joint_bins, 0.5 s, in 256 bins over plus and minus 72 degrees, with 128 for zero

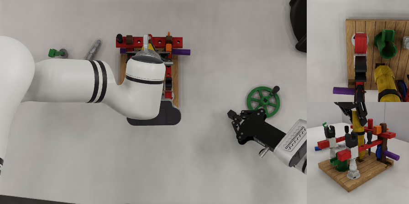R joints 10 102 -113 -45 -45 -51 57, 369 -147 48, 52 73 -44, 82 -58 0, 0. L joints -89 -94 165 73 119 59 262, 464 57 137, 50 4 -87, -9 100 0, 30. Camera 105 10 1018, 27 3 -96, 10 -99 0

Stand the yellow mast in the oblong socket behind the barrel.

128 128 128 128 128 128 128 0 131 127 123 128 132 131 131 0
